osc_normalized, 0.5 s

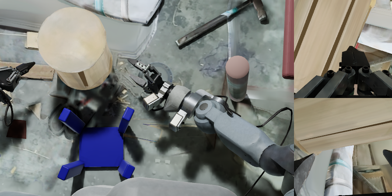R 442 121 132, 47 87 -14, 23 3 97, 99. L 419 414 144, 65 -64 -41, 53 77 -36, 0. Camera 106 31 1441, 18 2 -98, 10 -99 0

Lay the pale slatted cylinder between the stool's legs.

[0.060, 0.084, -0.057, 0.028, 0.077, -0.025, -0.96, 0.110, 0.037, -0.043, 0.029, -0.061, -0.006, 1.00]
